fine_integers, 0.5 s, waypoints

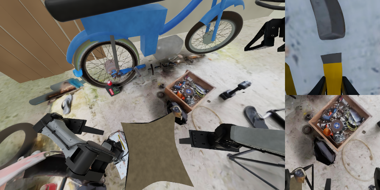R 272 -450 751, 48 -1 -88, -3 -100 0, 98. L -115 168 84, -13 -6 -99, -52 85 2, 19. Camera -43 -76 937, 49 9 -87, 10 -99 -5
27222,-44967,75082,30391,-415,7826,9820,-11517,16811,8417,8153,-28901,284,1884

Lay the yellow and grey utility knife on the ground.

27226,-44966,75100,30388,-413,7837,9820,-6562,19942,13096,8066,-28754,489,1472
